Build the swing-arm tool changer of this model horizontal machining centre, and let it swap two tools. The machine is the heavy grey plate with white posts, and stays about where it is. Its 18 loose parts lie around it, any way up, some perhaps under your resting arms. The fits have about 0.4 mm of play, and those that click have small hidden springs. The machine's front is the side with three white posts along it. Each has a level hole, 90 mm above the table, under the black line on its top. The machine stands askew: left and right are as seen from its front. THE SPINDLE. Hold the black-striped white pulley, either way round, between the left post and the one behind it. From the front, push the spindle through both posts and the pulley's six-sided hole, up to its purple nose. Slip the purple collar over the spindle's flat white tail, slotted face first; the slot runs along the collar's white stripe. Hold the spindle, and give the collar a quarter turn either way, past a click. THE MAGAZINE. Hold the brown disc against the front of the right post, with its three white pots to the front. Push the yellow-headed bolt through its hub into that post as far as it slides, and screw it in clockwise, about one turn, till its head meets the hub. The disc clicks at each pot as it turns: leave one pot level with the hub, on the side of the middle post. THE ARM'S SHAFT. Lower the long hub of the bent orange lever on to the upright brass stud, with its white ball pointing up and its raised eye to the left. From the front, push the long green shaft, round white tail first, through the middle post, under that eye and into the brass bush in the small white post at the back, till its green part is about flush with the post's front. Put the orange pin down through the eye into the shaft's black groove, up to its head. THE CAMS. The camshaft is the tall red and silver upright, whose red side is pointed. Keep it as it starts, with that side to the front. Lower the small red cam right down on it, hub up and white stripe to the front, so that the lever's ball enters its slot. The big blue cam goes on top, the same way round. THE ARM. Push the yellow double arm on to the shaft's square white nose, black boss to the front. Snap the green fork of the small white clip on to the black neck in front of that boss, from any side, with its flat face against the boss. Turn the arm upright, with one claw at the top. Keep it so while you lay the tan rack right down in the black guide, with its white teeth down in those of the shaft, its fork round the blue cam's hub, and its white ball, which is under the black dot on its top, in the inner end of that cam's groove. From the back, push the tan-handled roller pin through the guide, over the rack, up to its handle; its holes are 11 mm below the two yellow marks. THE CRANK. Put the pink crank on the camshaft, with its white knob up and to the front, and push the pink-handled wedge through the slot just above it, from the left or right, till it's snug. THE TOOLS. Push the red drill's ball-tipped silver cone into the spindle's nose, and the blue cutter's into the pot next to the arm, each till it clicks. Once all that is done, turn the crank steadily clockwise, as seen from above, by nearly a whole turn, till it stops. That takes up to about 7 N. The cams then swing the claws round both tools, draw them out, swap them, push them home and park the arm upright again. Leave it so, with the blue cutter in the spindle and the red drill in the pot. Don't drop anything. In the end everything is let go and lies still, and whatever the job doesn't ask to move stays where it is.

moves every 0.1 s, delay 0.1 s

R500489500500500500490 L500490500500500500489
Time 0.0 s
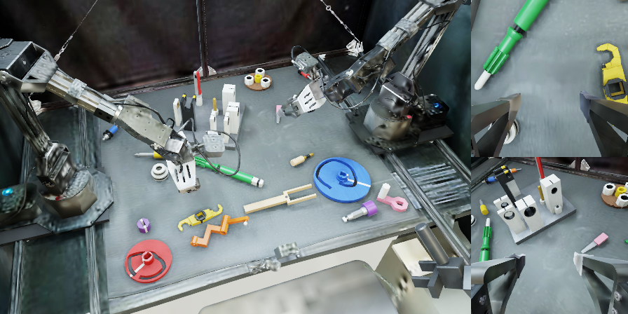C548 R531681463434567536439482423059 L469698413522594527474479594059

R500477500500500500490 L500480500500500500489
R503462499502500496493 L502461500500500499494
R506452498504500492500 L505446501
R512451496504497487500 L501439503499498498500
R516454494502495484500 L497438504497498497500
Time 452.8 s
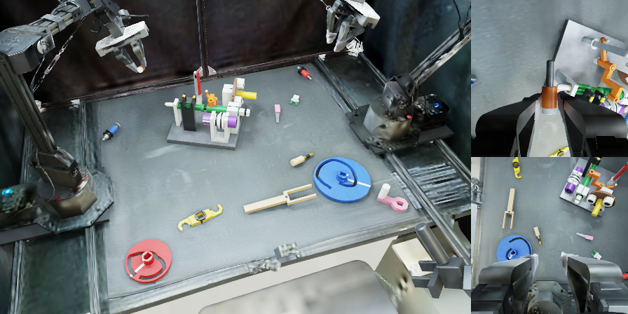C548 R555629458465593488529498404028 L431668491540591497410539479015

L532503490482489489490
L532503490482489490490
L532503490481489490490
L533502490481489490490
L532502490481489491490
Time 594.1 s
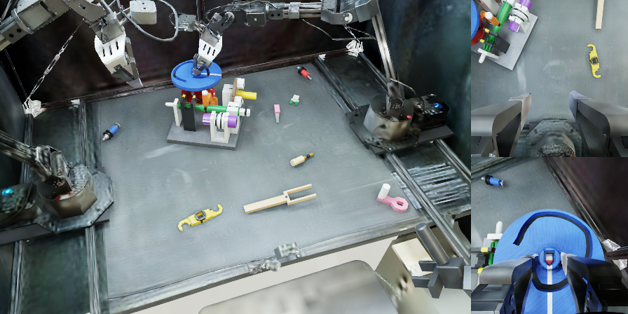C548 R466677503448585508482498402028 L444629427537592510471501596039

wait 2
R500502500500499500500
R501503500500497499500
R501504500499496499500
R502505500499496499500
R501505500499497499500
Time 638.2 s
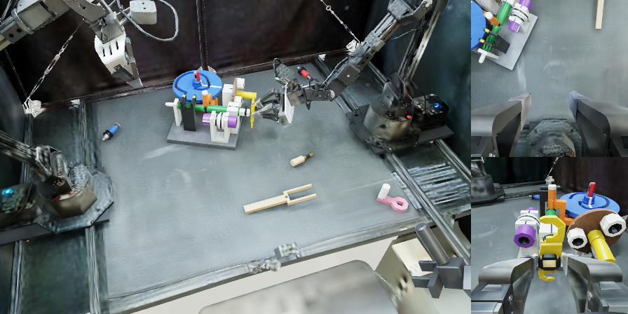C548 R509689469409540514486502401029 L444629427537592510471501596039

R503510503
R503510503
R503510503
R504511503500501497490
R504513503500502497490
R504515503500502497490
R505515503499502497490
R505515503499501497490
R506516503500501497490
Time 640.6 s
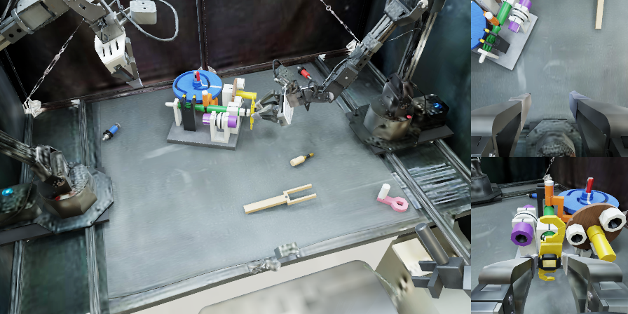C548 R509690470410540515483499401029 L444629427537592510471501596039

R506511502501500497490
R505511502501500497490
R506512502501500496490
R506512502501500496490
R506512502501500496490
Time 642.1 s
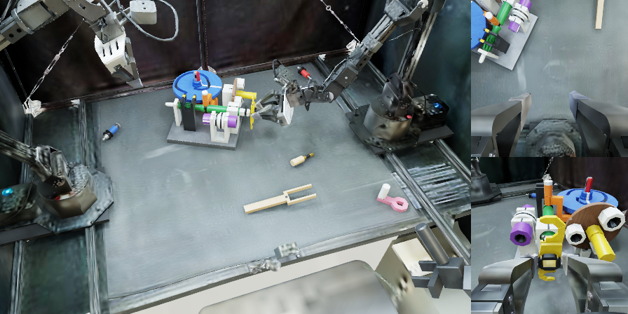C548 R509690470410540515483499401029 L444629427537592510471501596039

R508515502501500496490
R507514502501500496490
R507514502501500496490
R507513503501500496490
R507513503501500496490
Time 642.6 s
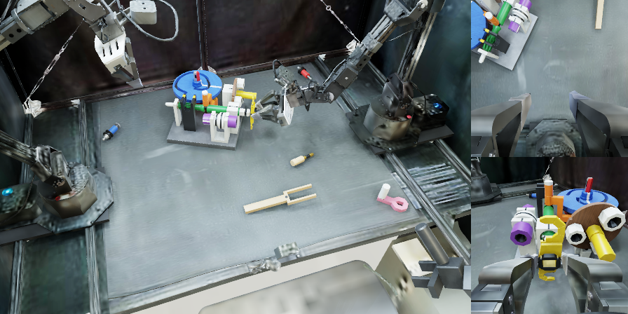C548 R509691470410540515484500401029 L444629427537592510471501596039

R507513502501500496490
R507513503501501496490
R507513503501501496490
R507514503501500496490
R507513502501500496490
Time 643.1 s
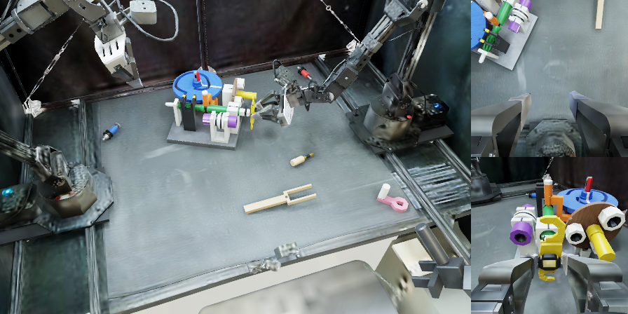C548 R509691470410540515483499401029 L444629427537592510471501596039

R507514502501500496490
R508514503501500496490
R508514503501500496490
R507513503501501496490
R507513503501501496490
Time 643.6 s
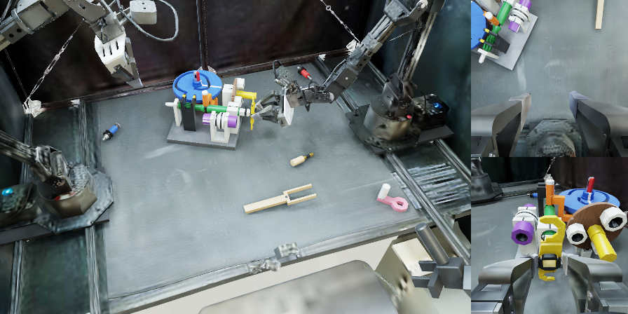C548 R509691470410540515484500401029 L444629427537592510471501596039

R507513503501501496490
R507513502501500496490
R507513502501500496490
R507513502501500496490
R507513502501500496490
R507513502501500496490
R507513502501500496490
R507512502501500496490
R507512502501500496490
R505510502501500497490
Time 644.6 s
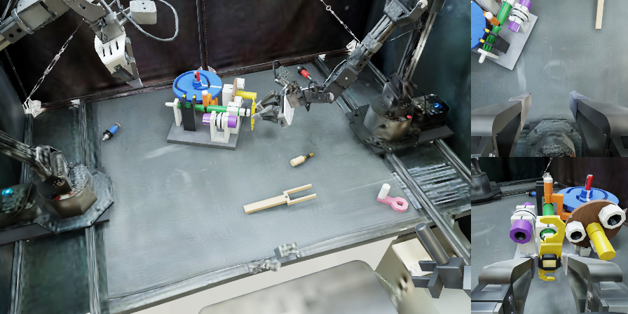C548 R510692470410541515483499401029 L444629427537592510471501596039

R504509502
R505509502
R504509502
R505509502
R505509502499501498490
R505509502497502498490
R505509502496503498490
R505509502495504498490
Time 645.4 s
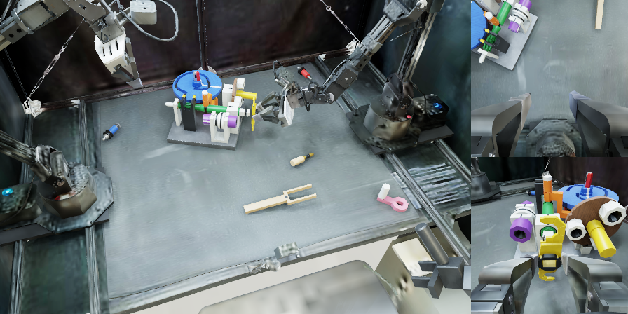C548 R510692470410541515482497402029 L444629427537592510471501596039

R505509501497503498490
R505509501498502498490
R505509500
R505508500
R504508500
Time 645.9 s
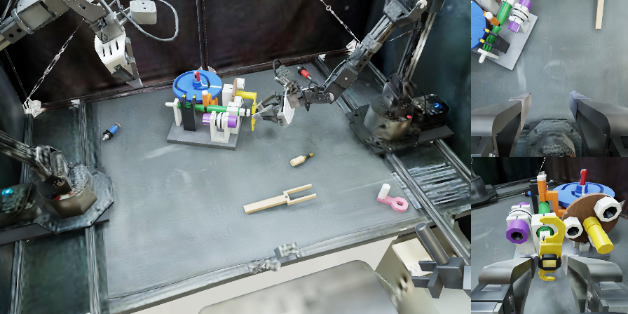C548 R510692471411542517479493403029 L444629427537592510471501596039

R505508499
R505508499
R504508499
R504508499
R504508499
R505509499
R505509499
R504508499
R504508499
R504508499
R505509499
R505509499
R504506499
R503505499
R502505499
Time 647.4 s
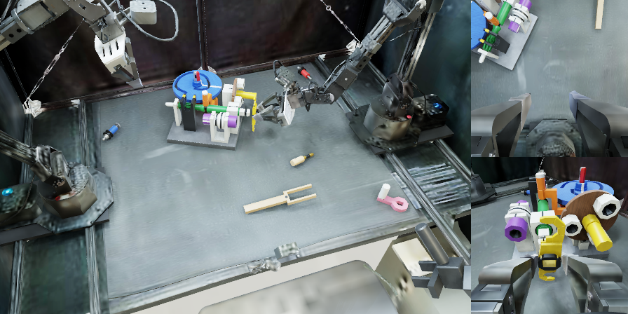C548 R511693471411542517478493403029 L444629427537592510471501596039

R502505499
R503505499
R503505499
R503505499
R502504499
R502503498
R502502497500499499490
R501501497
R501499496501498500490
R500499497
R500500497
R501501498
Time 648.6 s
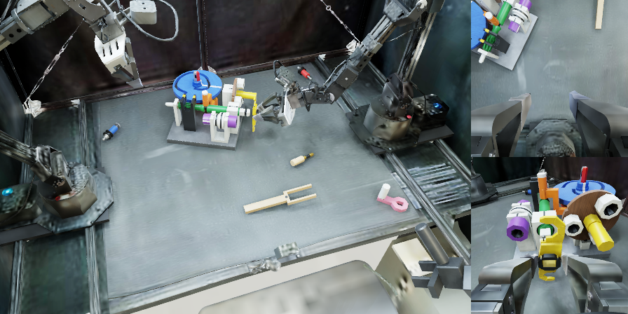C548 R511693470411543516479493402029 L444629427537592510471501596039

hold
R501501498
R501501498
hold
hold
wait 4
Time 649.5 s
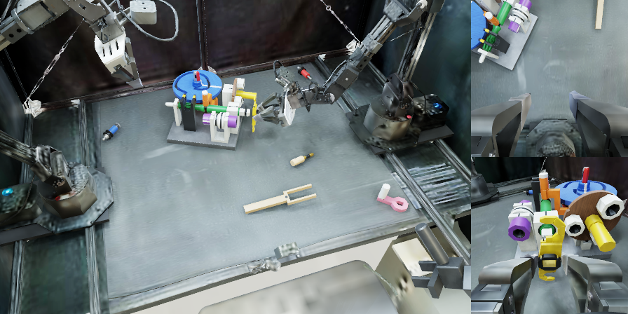C548 R511693470411542515480493402029 L444629427537592510471501596039

hold
R500500500499500500490
R500499500
R499498501498501500490
R498496502497501501490
R499497502
R499498502
R499499503
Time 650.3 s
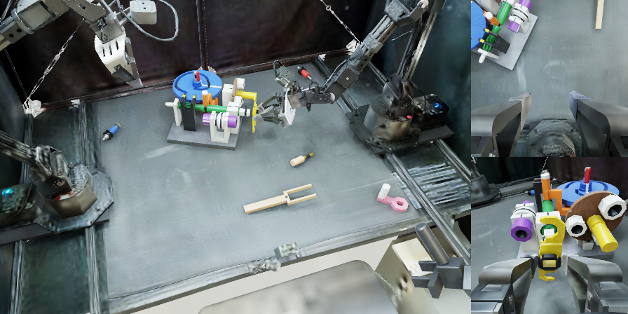C548 R511692469411542514481492402029 L444629427537592510471501596039

R499499503
R499499503
R499499503
R499499503
R499499503
R499499503
R499499503
R499499503
hold
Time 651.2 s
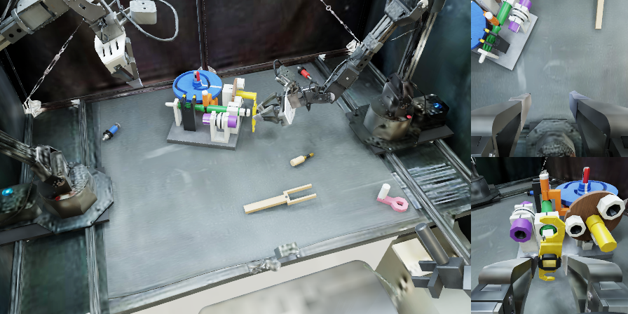C548 R511692470411542515480491402029 L444629427537592510471501596039

hold
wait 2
R499498500503499500490
R498498500506498499490
R497498500508497499490
R496497499508497499490
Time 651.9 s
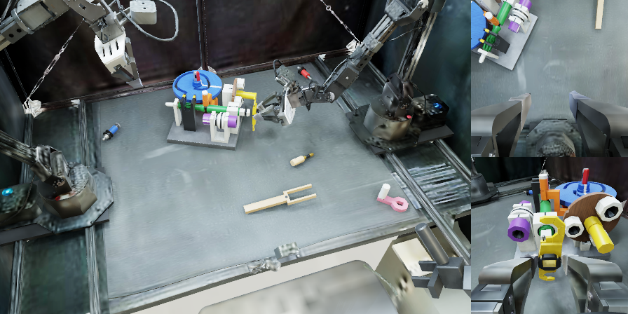C548 R511692470411543516481496402029 L444629427537592510471501596039

R496497498508497500490
R495497498508497500490
R496497497505497500490
R497499496502498500490
R497500496
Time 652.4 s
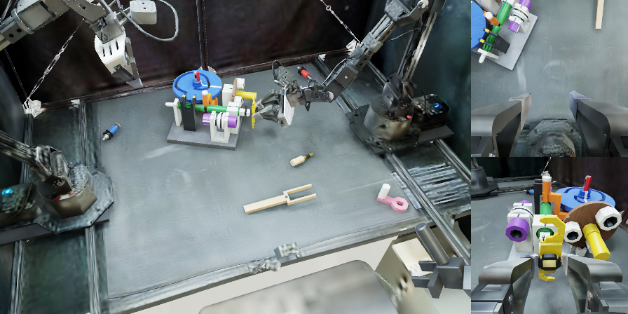C548 R510692471411542517483504401029 L444629427537592510471501596039

R497499496
R497499496
R498500496
R498500496
R498500496
R498500496
R498500496
R498500496
R498500496
R498500496
R498500496
R498500496
R498500496
R498500496
R498500496
R498500496
R498500496
R498500496
R498500496
R498499496
R499500498
hold
R498500500
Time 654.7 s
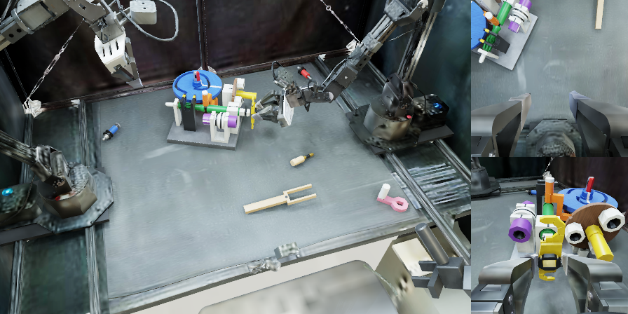C548 R509691470411542516484505401029 L444629427537592510471501596039

R497500500
R497500500
R496500500
R497500501
hold
hold
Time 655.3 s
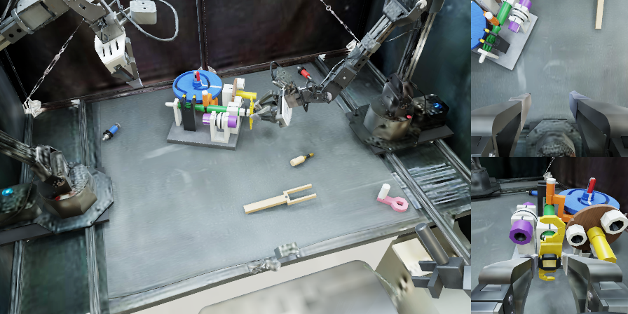C548 R508691470410542516485505401029 L444629427537592510471501596039

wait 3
R499500501
R498500502
R498500502
R498500502
hold
hold
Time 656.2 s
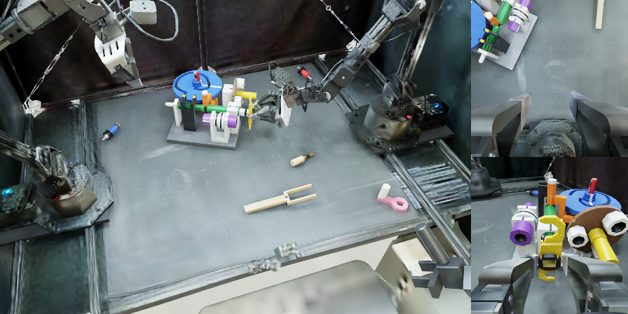C548 R507691470410542516485505401029 L444629427537592510471501596039

hold
hold
hold
R499500501
R499500500
R498500501
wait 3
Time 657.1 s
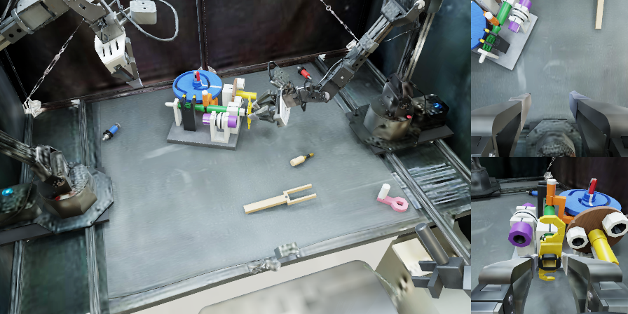C548 R507691470410542516485505401029 L444629427537592510471501596039

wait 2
R498500500500500500506
R496500500
R495500501
R495500501
R495500501
R495500501
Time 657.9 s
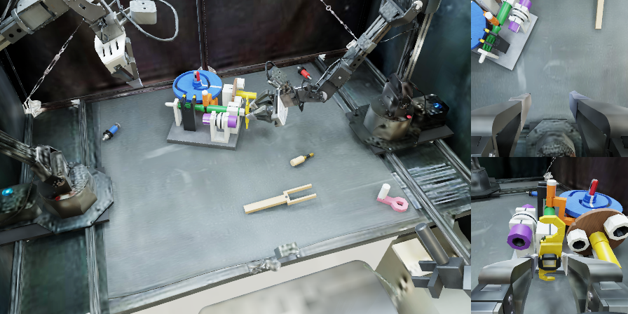C548 R505691471410542516485505401029 L444629427537592510471501596039

R495500501
R495500501
R495501501
R500500500
R500500500
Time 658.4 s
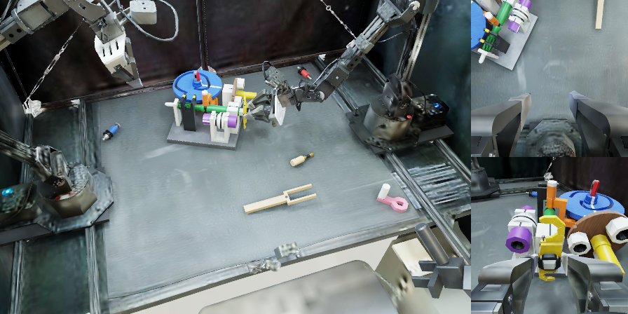C548 R503691471410542516485505401029 L444629427537592510471501596039

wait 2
R499500501
R497500501
R497500501
R496499501
R495500501
R495500501
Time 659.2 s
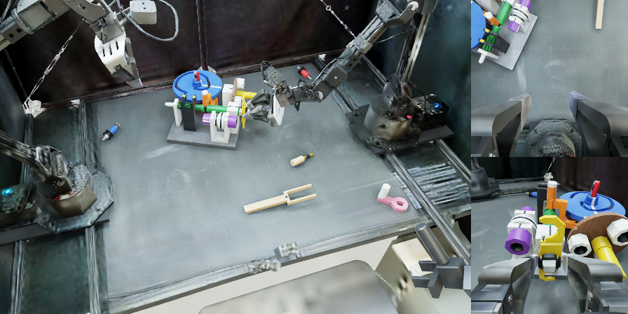C548 R502691471410542516485505401029 L444629427537592510471501596039

R500500500
R500500500
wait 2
R500499500
R499499500
R498499500
R498499500
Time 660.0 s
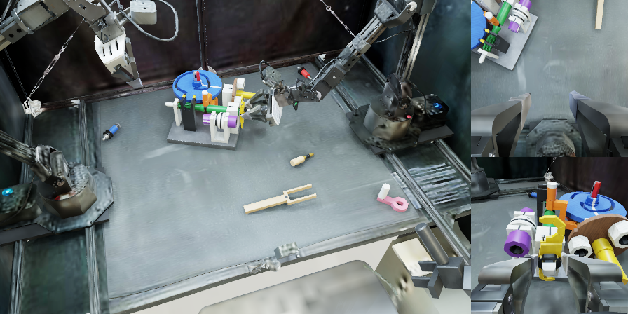C548 R501691471411542516485505401029 L444629427537592510471501596039

R498499500
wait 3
R498500500
R497500500
R497500500
hold
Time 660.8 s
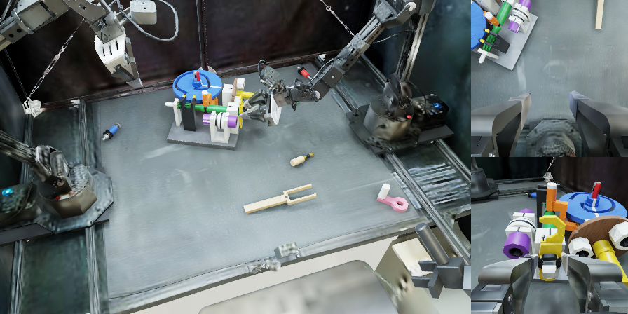C548 R500691471411542516485505401029 L444629427537592510471501596039

hold
R500500500
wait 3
R501500500 L508508497500500500507
R502500500 L516514495499500500507
R502500500500500500514 L525523492
R502500500500500500514 L530527492499501502500
R502500500500500500510 L531528491
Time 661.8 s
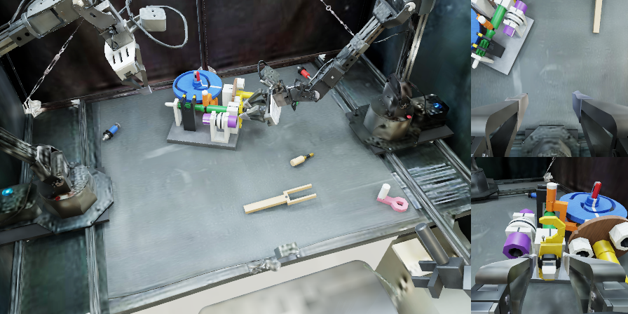C548 R500691471411542516485505401041 L453636425537593509472502596046

L532529490500501503500
L531528490
R502500500 L531528489
R502500500 L530528490500501502500
R502500500 L530528489
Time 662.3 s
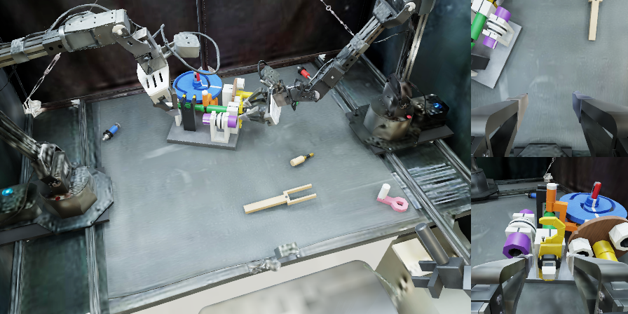C548 R500691471410542516485505401042 L467648421534594508472502596046

R502500500 L530527489499501502500
R505499499 L530527489
R508496498 L530527489500501502500
R511497498 L530525489
R512497497 L531524489
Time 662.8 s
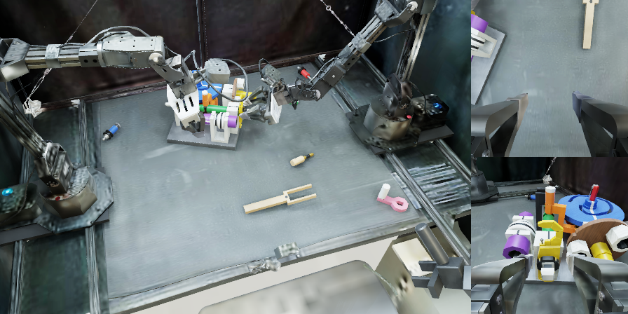C548 R501689472410541517484505401042 L478660417530595507473501596046

R514498495 L533522489500501500500
R515497494 L533521490
R515497493 L533520489
R515497493 L534519489500501499500
R515498493 L534519489
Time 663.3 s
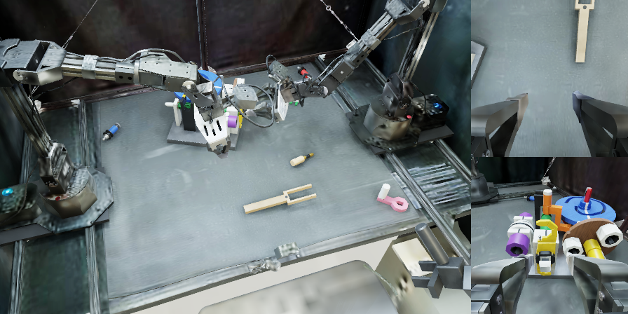C548 R507686471410540517483505401042 L493674412527596506474501597046

R515498493 L534519489499501499500
R515498494 L533519490
R515499494 L533518489499500499500
R514503500495501497500 L533518488
R513506505490503495500 L534518488500501499500
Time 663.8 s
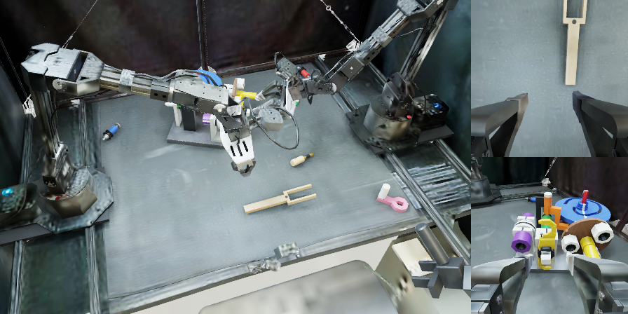C548 R511684470410541516484504401042 L505685408525597505474501597046

R513509509487504494500 L533517488
R513510514486506494500 L532518488500501499500
R514510514486507494500 L531518489
R513509512487506494500 L529516490
R514510513486507493500 L521511492500500498500
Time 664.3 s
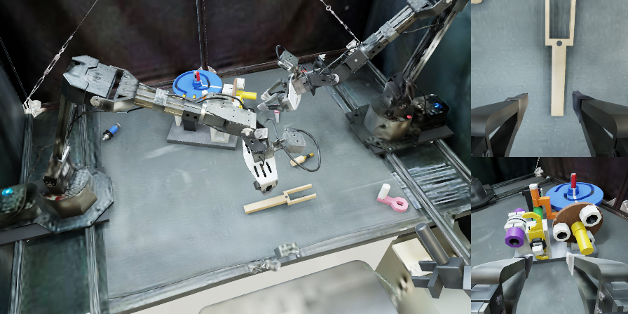C548 R515685475414549514475484404042 L517698404523597505475501597046

R516511515484509492500 L515507494
R518512517482511492500 L509502496
R519512518481512491500 L507498497500500497500
R519513517482512491500 L505494497500500497500
R518512517482512491500 L504493497
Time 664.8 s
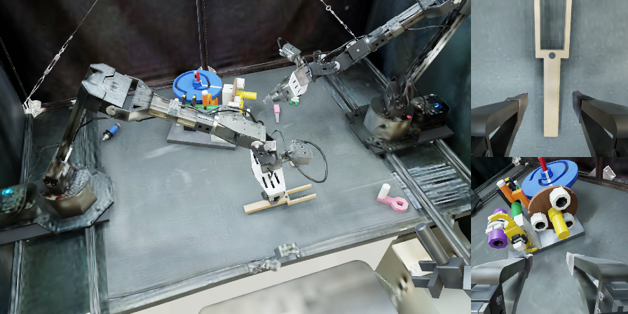C548 R522688482422561513458464416042 L520704403522597505475501597046

R516510516483512491500 L504491497500501497500
R515508517483513492500 L503490497
R512506516483514492500 L503490498
R512505516484514491500 L502490498
R512506516485513490500 L502490498
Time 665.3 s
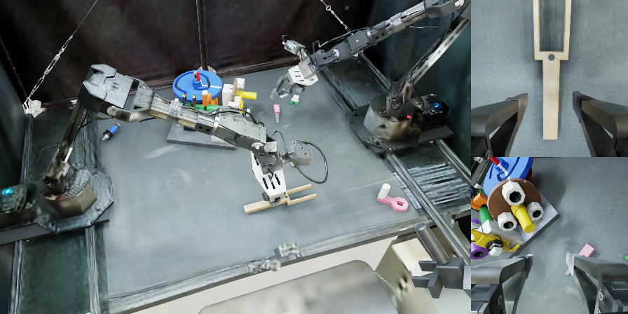C548 R529692489433573510437451440042 L520704403523597505475501597046

R513506517486513490500 L502490498
R512505516486514491500 L502490498
R512506516486514490500 L502490498
R512506516486514490500 L502490498
R512506516486514490500 L502490498
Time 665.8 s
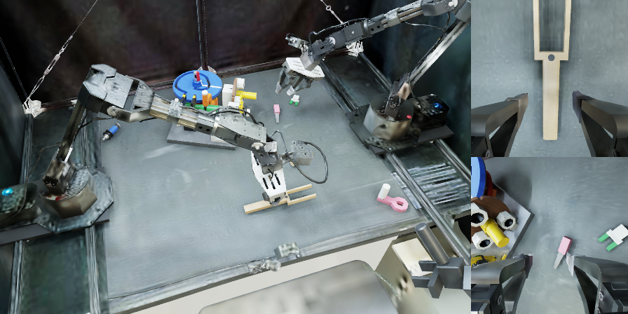C548 R535694497447584506419451469042 L520704403523597505475501597046

R512506515486514489500 L502490498
R511506516486515489500 L501491498
R511506515487515488500 L501491498
R512506515487514488500 L501493499
R512505515487514488500 L501495500
